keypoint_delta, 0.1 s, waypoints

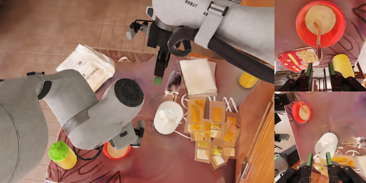R 67 608 397, -14 92 -38, 25 40 88, 28. L -131 743 260, -34 94 6, -18 0 -98, 34. Camera 849, 0 87 50, 100 0 0

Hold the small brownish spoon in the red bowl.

R500501501501502503498498495 L497516502498500494501500503
